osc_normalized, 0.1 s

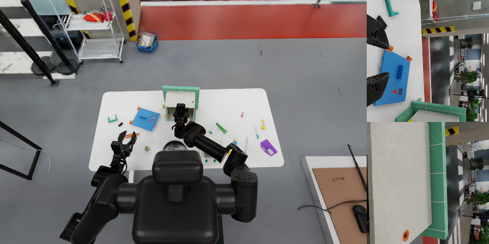R 644 -10 131, 94 -6 -33, -7 -100 -1, 22. L 452 314 94, 96 -9 -26, -9 -100 1, 42. Camera -122 -30 1256, 49 1 -87, 1 -100 -1

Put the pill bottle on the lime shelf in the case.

[0.000, 0.000, 0.000, 0.004, -0.001, 0.002, 0.26, 0.000, 0.000, 0.000, 0.000, 0.000, 0.000, 0.13]
